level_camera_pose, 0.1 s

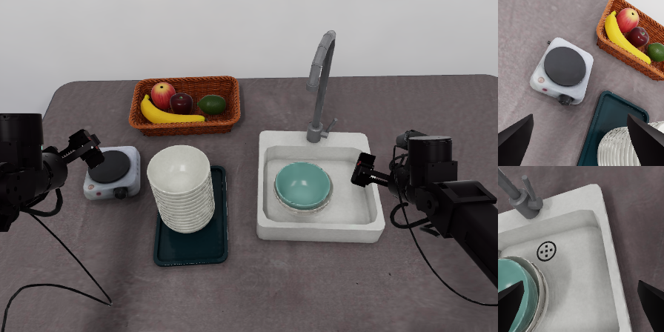R 263 623 476, -12 68 72, 94 31 -13, 91. L -313 527 428, -5 69 72, 85 -35 40, 76. Camera 781, 0 78 63, 100 1 0
R566656369488568572594531487091 L422632357495569572585465540076

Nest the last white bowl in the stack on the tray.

R566656369488568573594531487092 L417632355498571570587467537092
